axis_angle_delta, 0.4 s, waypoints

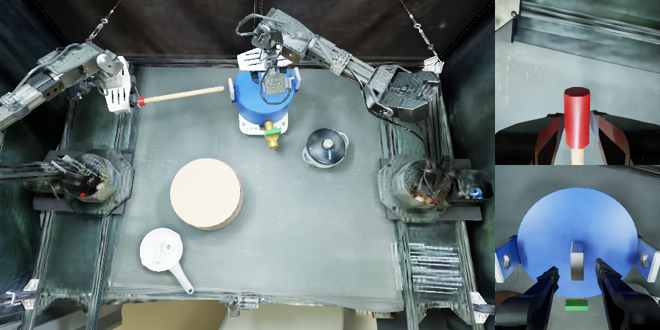R 277 -24 163, -1 0 -100, 20 -98 0, 41. L 201 336 146, 2 -2 -100, 98 19 2, 22. Camera -211 12 924, 29 1 -96, 2 -100 0

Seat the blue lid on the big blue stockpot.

right position: -1.8 -2.6 4.7; rotation: -0.97 0.20 -0.12 0.7; gripper: 4.2
left position: 0.1 -0.1 -0.5; rotation: 0.66 0.75 0.00 1.5; gripper: 0.0
